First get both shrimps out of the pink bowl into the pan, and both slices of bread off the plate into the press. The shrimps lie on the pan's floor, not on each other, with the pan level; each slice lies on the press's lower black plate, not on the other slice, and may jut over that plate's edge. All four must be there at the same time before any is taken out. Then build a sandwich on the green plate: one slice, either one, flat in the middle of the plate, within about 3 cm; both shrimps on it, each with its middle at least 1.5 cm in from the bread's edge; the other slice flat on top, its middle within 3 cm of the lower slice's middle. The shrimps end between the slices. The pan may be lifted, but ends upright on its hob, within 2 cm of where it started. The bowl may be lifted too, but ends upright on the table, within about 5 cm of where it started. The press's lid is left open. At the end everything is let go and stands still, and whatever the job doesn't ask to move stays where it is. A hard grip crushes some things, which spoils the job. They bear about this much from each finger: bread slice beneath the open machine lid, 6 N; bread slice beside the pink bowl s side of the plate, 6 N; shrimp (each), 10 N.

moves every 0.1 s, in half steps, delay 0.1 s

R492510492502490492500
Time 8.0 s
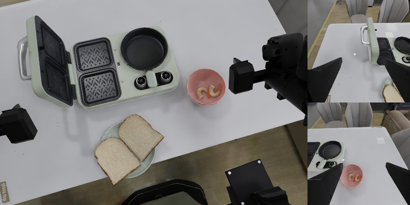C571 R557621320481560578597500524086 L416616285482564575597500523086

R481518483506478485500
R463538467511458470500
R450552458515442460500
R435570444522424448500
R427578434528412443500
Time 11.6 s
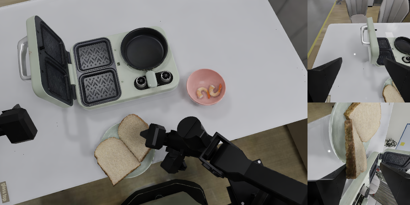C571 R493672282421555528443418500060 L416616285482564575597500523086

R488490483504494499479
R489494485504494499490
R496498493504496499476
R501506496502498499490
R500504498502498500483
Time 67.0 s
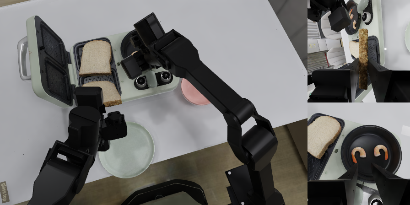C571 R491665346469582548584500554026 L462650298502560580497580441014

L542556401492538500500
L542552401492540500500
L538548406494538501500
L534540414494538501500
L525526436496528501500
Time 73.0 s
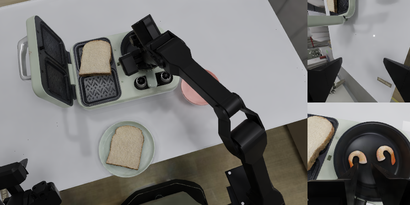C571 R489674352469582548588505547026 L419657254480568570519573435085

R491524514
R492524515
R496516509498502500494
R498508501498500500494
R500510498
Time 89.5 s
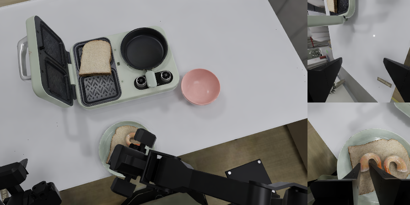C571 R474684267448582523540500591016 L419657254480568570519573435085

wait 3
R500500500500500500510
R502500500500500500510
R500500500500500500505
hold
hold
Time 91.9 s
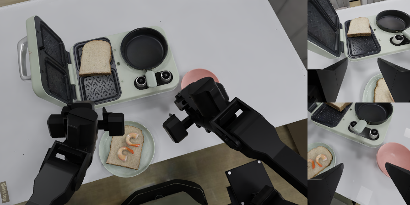C571 R521657303464580548580500560084 L455658301490565576599507507061

R588460572502532500500 L504508624505478487500
R562474551500522500500 L492510630503484495500
R539480534500514502500 L488510633502488499500
R515492514 L486508620500490500500
R505498503 L488508604500492502500
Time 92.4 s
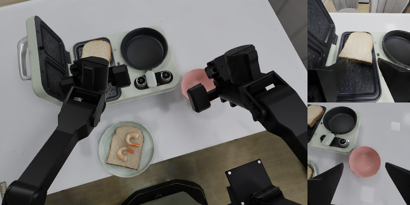C571 R538650316474580555591500542084 L455661333483564575597499524061

L491506572
L493504550
L498500524
L500500508
hold
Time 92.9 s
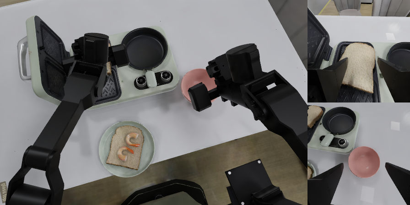C571 R538650317474580555591500542084 L453663347480564574596500526061

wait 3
L492506519502498500500
L484514535
L472524565501498502500
L464528586503498505500
L465526580505498505500
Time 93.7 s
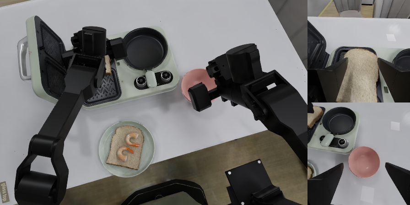C571 R538650316474580555591500542084 L449666356478562575596500527061

L473524564
L487522538
L494524519
L497526505
L500524500496498499500
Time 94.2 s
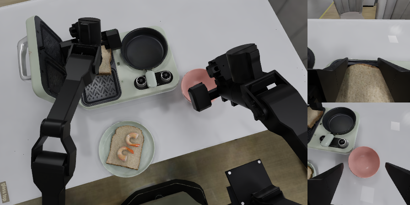C571 R538649316474580555591500542084 L444673367477561576596502528061

L502516490490498498500
L504512482487500495500
L507510461479500493500
L515504446475500492500
L516504438471500491500
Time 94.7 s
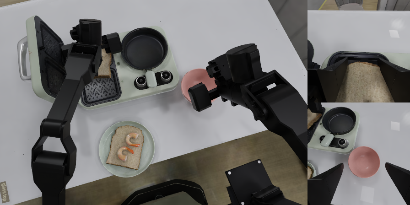C571 R538650316474580555591500542084 L445675362479570569596502528061

L514506438471500493500
L514504440473500492500
L514502438475500492500
L514504438484500496500
L516504438494500499500
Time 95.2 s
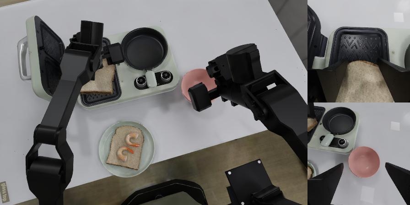C571 R538650316474580555591500542084 L449675347483584551596502528061

L514506438
L514504438
L512502447
L510502457
L505492477
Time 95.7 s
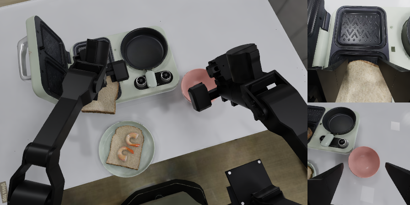C571 R538650316474580555591500542084 L453675332484585550596502528061

L502482492
L501472496
L502470492
L505468481501514506500
L507464469501528513500
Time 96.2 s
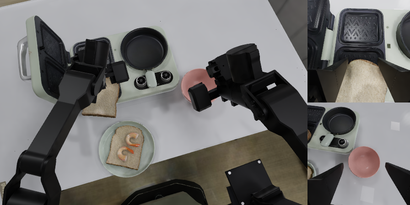C571 R538650316474580555591500542084 L453669330484585550596502527061

L512470449505558530500
L515478434508582543500
L516486424514596555500
L512488421517596559500
L502494420520590564500
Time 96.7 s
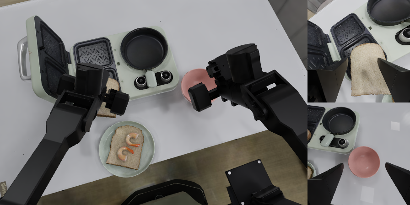C571 R538650316474580555591500542084 L457663315494577564589533469061

L494500419523588567500
L486510421526578566500
L482512426526570566500
L481512440522554556500
L485510451520544548500
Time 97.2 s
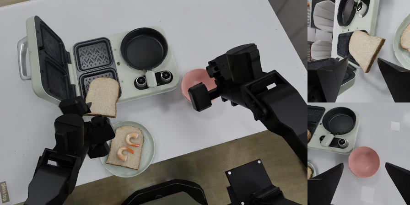C571 R538650316474580555591500542084 L454663296507562578521575438061

L491506467515528532500
L493506476510518521500
L496502489504508509500
L497502495
hold
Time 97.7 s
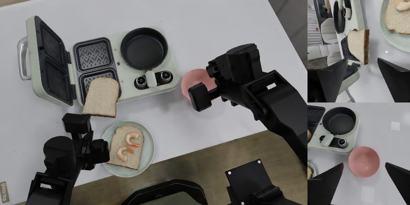C571 R538650316474580555591500542084 L452664289510557582493582444061

hold
hold
L504510509
L506518518
L511530533
L513536542
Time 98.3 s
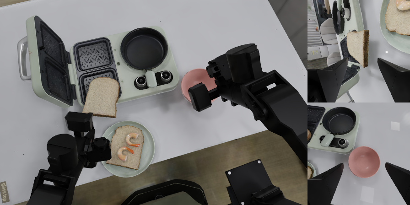C571 R538650316474580555591500542084 L453667291511557582492582444061

L511534542
L508528537
L505518538
L505508542
L505502540
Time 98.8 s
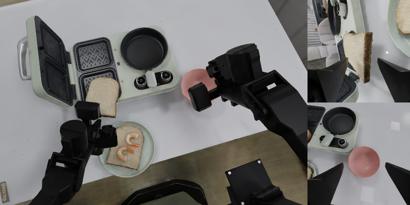C571 R538650316474580555591500542084 L455673301510557582493582444061

L504500534
L502498519
L501496506
L501474504
L501452506
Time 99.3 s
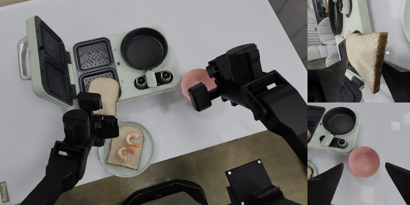C571 R538650316474580555591500542084 L455673307510557581493582443061

L500448508500500500490
L500456508500500500490
L502464511500500500481
L502470511500500500490
L502480509500500500476
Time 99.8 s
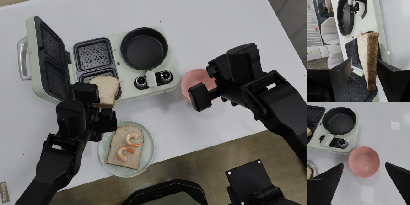C571 R538650316474580555591500542084 L456662309510557581493582443035

L501488506500500500492
L501496504500500500483
hold
hold
hold
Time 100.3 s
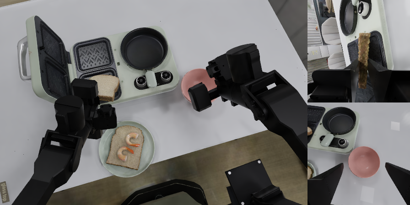C571 R538650316474580555591500542084 L456660310510557581493582443013

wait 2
L500492500
L500482500
L499470496
L500460492
L505476479
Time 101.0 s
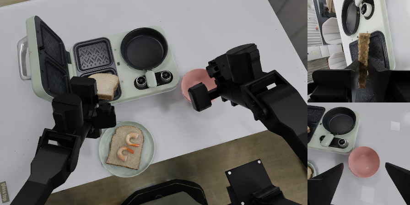C571 R538650316474580555591500542084 L456656310510557581493582443013

L512498468502502500500
L522510441
L531510421502502499500
L537508402502504499500
L541508395504506499500
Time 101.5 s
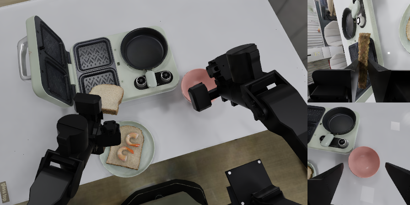C571 R538650316474580555591500542084 L461655296512556582492583445013

L542508391504510499500
L541512393502512500500
L536522406502512500500
L529532418502510499500
L519530447502506499500
